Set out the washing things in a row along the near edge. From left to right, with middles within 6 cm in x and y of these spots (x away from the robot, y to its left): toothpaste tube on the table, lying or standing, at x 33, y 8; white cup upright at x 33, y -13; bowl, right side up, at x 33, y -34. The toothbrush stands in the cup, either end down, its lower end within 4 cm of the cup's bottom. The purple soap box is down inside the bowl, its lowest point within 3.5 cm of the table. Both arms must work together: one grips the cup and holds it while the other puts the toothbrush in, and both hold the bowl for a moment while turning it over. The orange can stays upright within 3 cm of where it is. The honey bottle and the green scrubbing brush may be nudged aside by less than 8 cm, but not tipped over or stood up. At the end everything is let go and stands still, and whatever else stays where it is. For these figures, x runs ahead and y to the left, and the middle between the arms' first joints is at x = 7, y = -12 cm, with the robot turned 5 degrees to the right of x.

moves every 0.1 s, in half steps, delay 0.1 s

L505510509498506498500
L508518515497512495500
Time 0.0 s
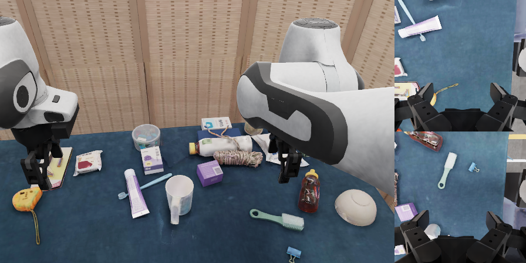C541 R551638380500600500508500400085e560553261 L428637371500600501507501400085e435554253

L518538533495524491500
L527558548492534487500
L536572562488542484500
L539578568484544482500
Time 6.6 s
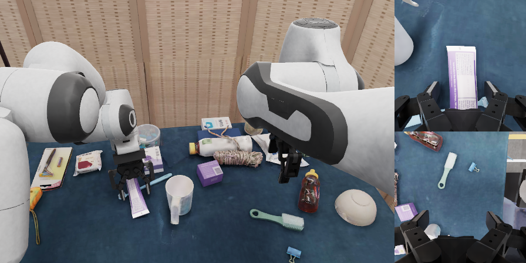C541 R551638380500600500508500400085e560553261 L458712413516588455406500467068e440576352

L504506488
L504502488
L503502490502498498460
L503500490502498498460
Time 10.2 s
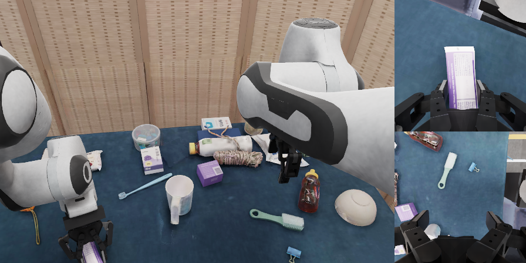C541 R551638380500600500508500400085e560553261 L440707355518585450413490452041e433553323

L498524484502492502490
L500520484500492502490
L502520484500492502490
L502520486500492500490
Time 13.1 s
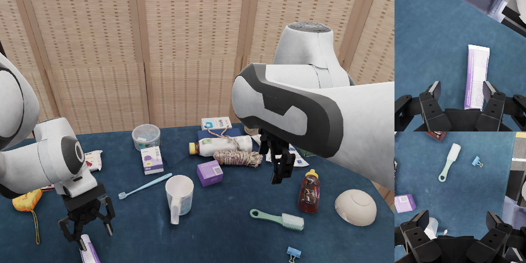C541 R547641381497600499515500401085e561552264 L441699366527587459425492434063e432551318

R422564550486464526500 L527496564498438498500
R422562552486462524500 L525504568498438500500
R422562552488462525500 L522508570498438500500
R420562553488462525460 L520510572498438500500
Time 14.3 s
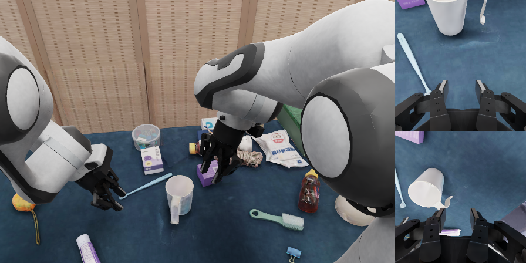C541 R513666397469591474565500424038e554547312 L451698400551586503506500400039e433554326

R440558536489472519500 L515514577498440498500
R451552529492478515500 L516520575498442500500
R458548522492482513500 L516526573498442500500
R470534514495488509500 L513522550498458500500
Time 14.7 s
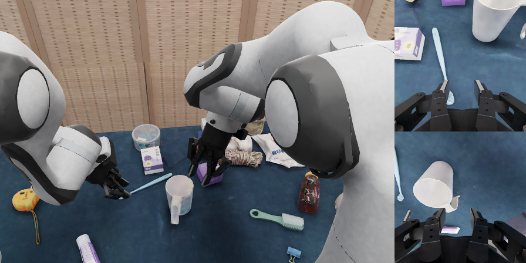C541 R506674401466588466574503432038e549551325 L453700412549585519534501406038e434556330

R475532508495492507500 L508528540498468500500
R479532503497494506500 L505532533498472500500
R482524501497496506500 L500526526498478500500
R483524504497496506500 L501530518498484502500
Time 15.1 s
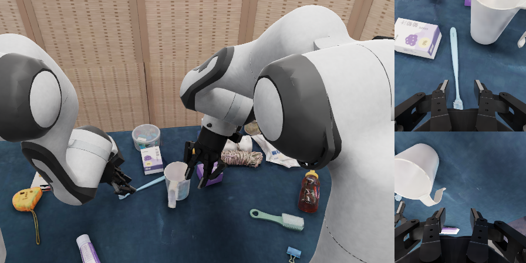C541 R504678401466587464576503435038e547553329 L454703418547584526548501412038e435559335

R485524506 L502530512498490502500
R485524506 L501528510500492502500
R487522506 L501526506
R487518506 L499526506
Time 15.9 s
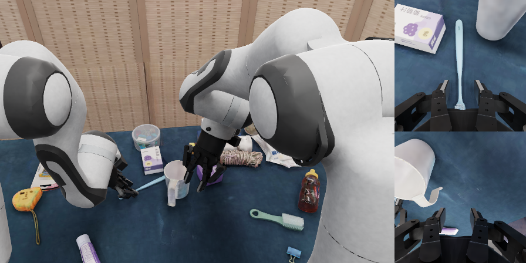C541 R503681401466586462576502436038e546554331 L455710419546584528553499415038e436564341

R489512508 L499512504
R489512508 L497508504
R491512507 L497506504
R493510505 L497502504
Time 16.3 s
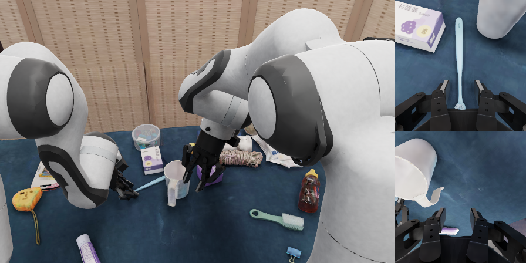C541 R503681401465586462577503436038e546555332 L455711419546584528553499415038e436565342

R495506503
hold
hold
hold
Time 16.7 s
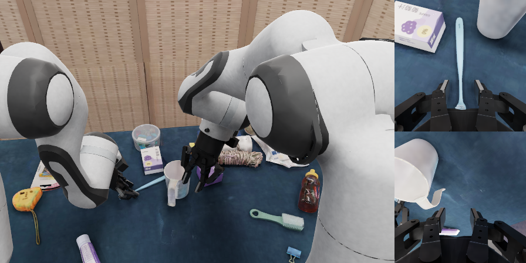C541 R502682402464585462577504436038e546555333 L455711420546584528553500415038e436565342

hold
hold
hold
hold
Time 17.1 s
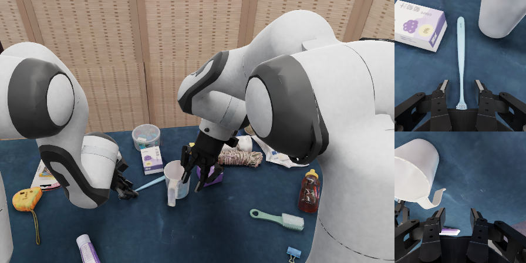C541 R502682402464585462577504436038e546555333 L454711420545585529554500416038e436565342

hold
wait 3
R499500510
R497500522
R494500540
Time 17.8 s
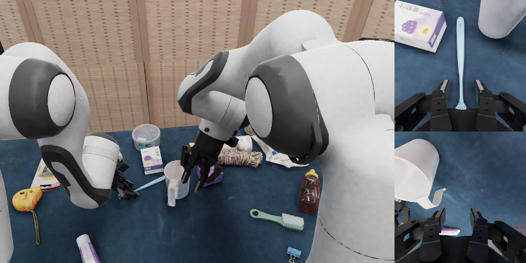C541 R502682402464585462577504436038e545555333 L455712420544585529554500416038e436565342

R495500552
R496502544
R498502542
R501500536
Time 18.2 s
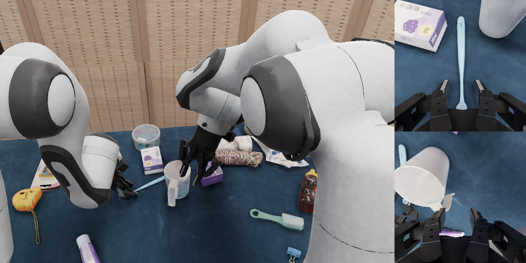C541 R500682408464586464577506436038e544557336 L454712420544585529554500416038e436565342

R504498529
R506496527494502499500
R509496523494502497500
R509496521494502497500
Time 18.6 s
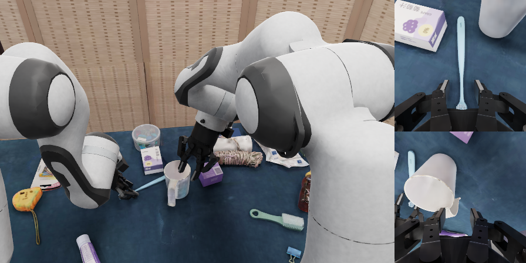C541 R499683413464586465577506436038e543559339 L454712420544585529554501416038e436565342

R508494515494502497500
R508494515492502497500
R510494516492502497500
R510494514492502497500
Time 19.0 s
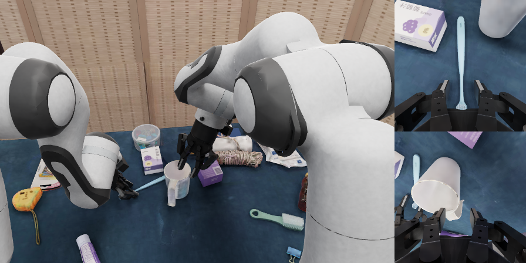C541 R498683415463586465577507437038e543560341 L454712420544585529554501416038e436565342

R513496510492502497500
R513496506492502497500
R512496504492502497500
R512494502494502497500
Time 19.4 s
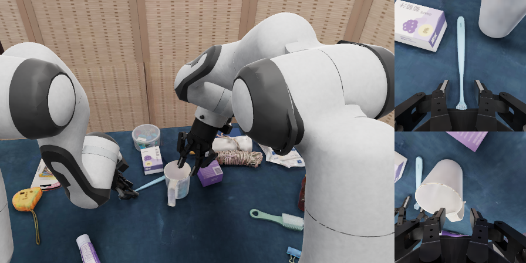C541 R498683417463586465577507437038e543561342 L454712420544585529554501416038e436565342

R512494500494502497500
R512494500494502497500
R512492500494502497500
R512492500494502497500
R512494500494502497500
R512494500494502497500
R512494500494502497500
R512494500494502497500
R512494500494502497500
R512494500495502495500
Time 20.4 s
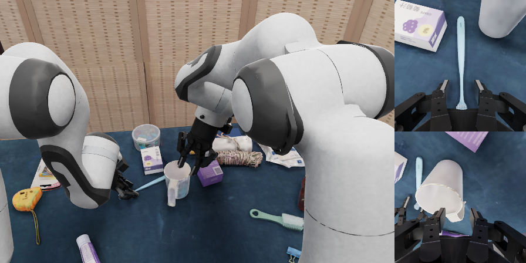C541 R498683417463586464577507436038e543561342 L454712420544585529554501416038e436565342

R508496499495502495500
R506498499
R504500499
R506502499
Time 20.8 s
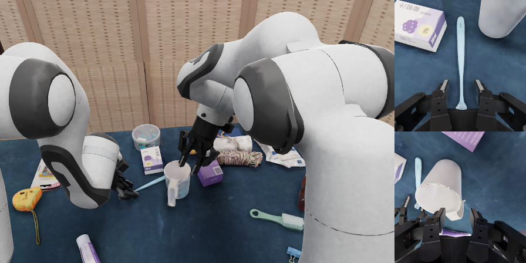C541 R499682417463585463576505435038e543562343 L454712420544585529554500416038e436565342

R506502499
R506502499
R506502499
R506500499
R504500499
hold
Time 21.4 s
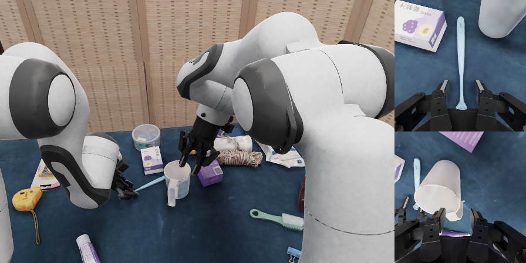C541 R499682417464585463576504435038e543562343 L454712420545585529554500416038e436565342

hold
hold
R500508498500498500500 L500500500500500500462
R498516498 L500500500500500500462
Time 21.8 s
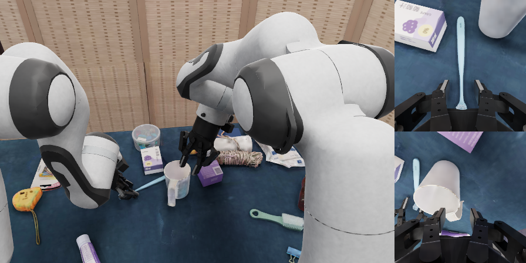C541 R500682417464585463576504435038e543562343 L454712420545585529554500416036e436565342

R496530497500496500500 L500500500500500500465
R494540497 L500502500500500500474
R492546499 L500502498500500500484
R488548500504496501500 L498504498500500500493
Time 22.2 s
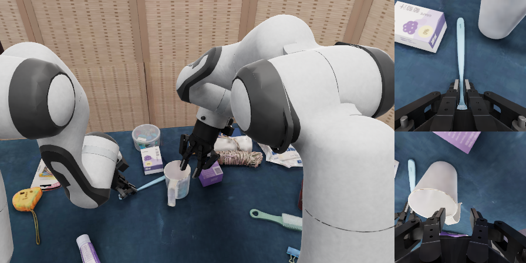C541 R500685416465585461576502435038e543563344 L455711420545585529554500416007e436565342

R488544502506496503500 L498504498500500500494
R487540504508496503500 L498504498500500500494
R489530505508496503500 L498498498500500500494
R489522507507496505500 L498492498
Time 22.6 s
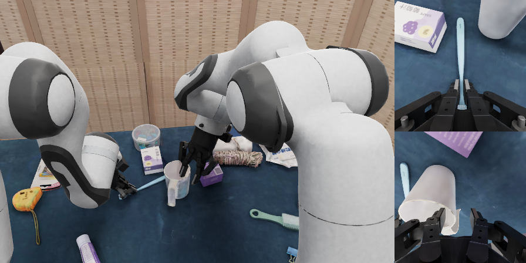C541 R499691415466585460577500436038e542565347 L455711420545585529553500416006e436565342

R489512507507496505462 L497462492494496501494
R491508507507496505462 L494434483488494500494
R491504507507498505465 L495426481488492500494
R491504507507498505474 L492412460478486501494
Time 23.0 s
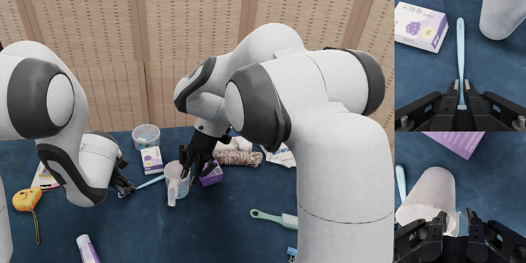C541 R499693415466585460577500436022e541566348 L454709421544585527554499416006e436563340

R491504507507498505483 L491406438467482501494
R491504505507498505491 L491422434467484501494
R492506503505498505493 L488420426464478501494
R494506501505498505493 L486422417457474502494
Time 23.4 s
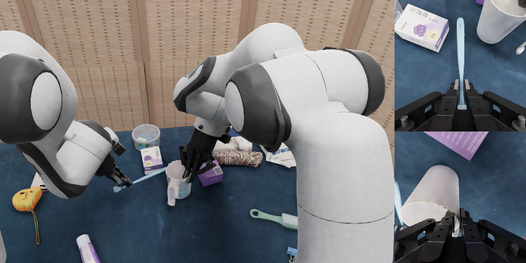C541 R499693416466585460577501437007e541566348 L452699417542589519559488420006e436557331

R494506501505500505493 L484422411451472503494
R494506501506500503493 L482418411451470503494
R493488493 L482418411451470505494
R494470485 L484420411451470505494
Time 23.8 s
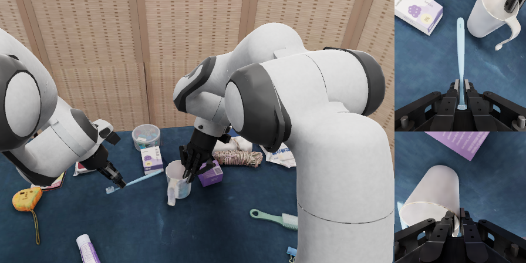C541 R499693416466585460578501437007e541566348 L450691409541591504566473430006e435553323

R499448462504498503493 L488422413449470507494
R507430436 L492424416449468507494
R519432410504496503493 L495424423448468509494
R527442393502494502493 L498422429450470509494
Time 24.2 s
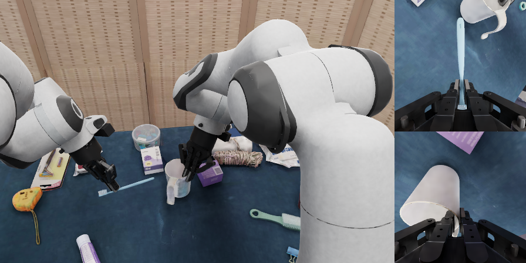C541 R499689414466585461578503437007e542563344 L449679396542589484576456452006e432549313

R533460381502492500493 L501422434450470509494
R534474378502490500493 L503424438450470509494
R528482377504490501493 L506424440450470511494
R521486380506490501493 L510426441448472511494
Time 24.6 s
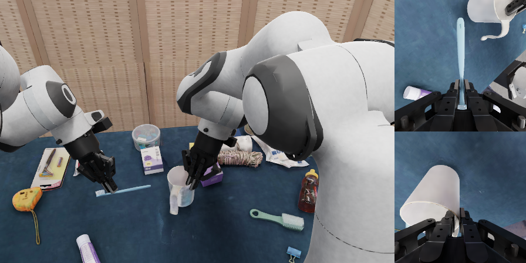C541 R502683400466585459579502439007e545556334 L451669387545583467581446475006e431548309

R511488382508490501493 L516426444448472513494
R501488383508490501493 L520428444448472513494
R490488387508490501493 L526428447450472513494
R483488391508492501493 L531428450450472511494
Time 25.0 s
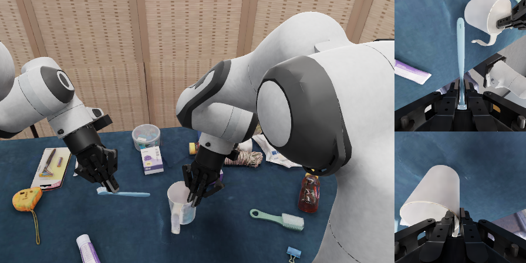C541 R503683385469584457582501443007e548552325 L455659378549573453583445500006e431547308

R481490404508494503493 L539426453450472511494
R479490418508496503493 L545426454448470509494
R481492433508500503493 L547430456450472509494
R484492445508502503493 L544438460456474510494
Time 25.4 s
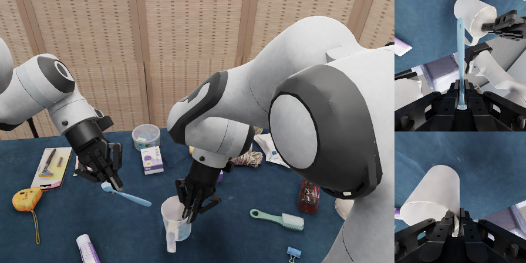C541 R500682373471585456585501447007e549549318 L461649371554560442583449524006e431547308

R486494454506502503493 L537448465462478509494
R489494462506504503493 L531456470468482510494
R491496466504504503493 L526462473473484508494
R492496471504504503493 L521468477477486509494
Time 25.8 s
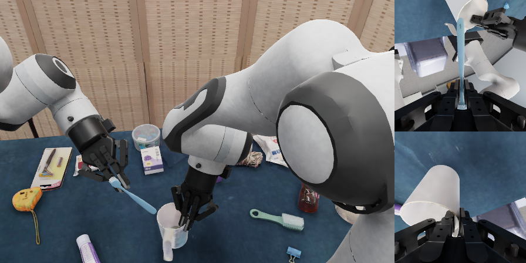C541 R499682368472585456586502449007e549548314 L466642367560550437580456541006e431547307

R492496475504504503493 L519472478481488507494
R491496477504506503493 L517474478485490508494
R491496479506506503493 L513478480487492508494
R492498475506506503493 L513484480487492508494
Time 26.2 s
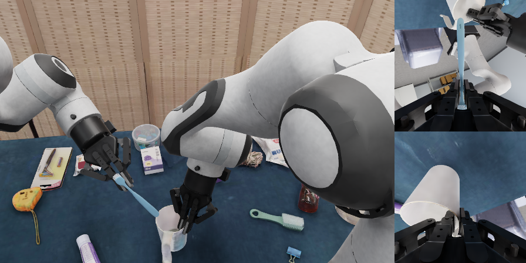C541 R498682366472585456586502449007e549548313 L468639366562545436578460548006e431547307

R490500472504504503493 L515488478487492508494
R492500475504504503493 L513492480489492507494
R493500479504504503493 L511496479491494507494
R494500483504506503493 L507500481493496505494
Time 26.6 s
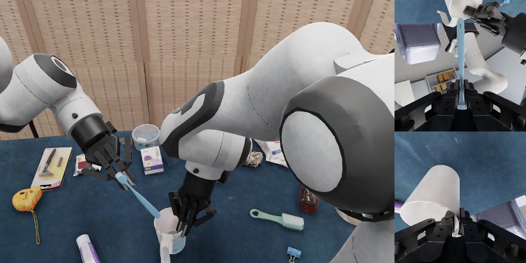C541 R497682365472585455586502450007e549547312 L470638365563542435577463551006e431547307

R496500485504506503493 L507500483495496505494
R496500485506506503493 L507500483495496505494
R496498485506504503493 L504498484495496505494
R496498485504504503493 L504498484495496505494
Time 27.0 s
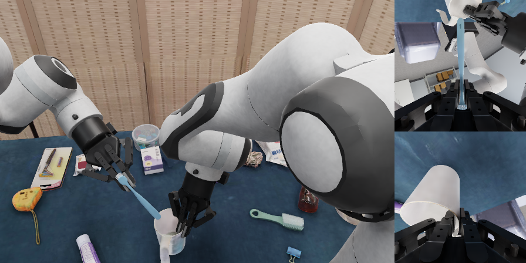C541 R497683365472585456586502449007e549547312 L470638365564542435577463552006e431547307

R496496485504504503493 L504498486495496505494
R496496485504504503493 L504498486495496505494
R496496485504504503493 L504498486495496507494
R496496485504504503493 L504498484495496507494
R496496485504504503493 L504498486495496505494
R498496488 L504498486495496505494
